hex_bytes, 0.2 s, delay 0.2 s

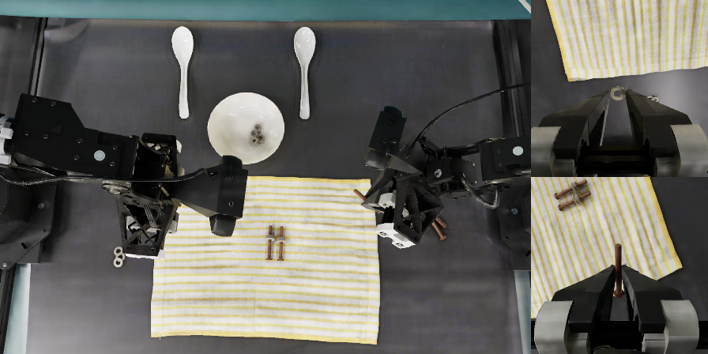R 153 683 157, -49 87 0, 36 21 91, 4. L -145 655 138, 1 100 -1, -10 -1 -100, 14. Camera 797, -1 96 27, 100 1 0

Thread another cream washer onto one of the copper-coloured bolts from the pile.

8F97B190E877987737FFF8BE7C37C980180E7C9FFF
